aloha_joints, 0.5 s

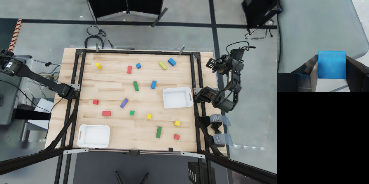R joints -119 61 36 -41 0 0, 207 -570 88, 36 -18 -92, 47 88 1, 15. L joints 159 123 102 -45 -1 1, 185 936 103, 15 39 -91, 93 -36 0, 30. Camera -213 -27 965, 26 1 -97, 3 -100 -1
[2.782, 2.144, 1.778, -0.781, -0.011, 0.010, 0.38, -2.075, 1.067, 0.624, -0.720, -0.005, 0.000, 0.19]

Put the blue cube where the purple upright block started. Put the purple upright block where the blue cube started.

[2.842, 2.272, 1.736, -0.607, -0.010, 0.014, 0.00, -2.101, 1.110, 0.514, -0.564, -0.006, -0.010, 0.00]
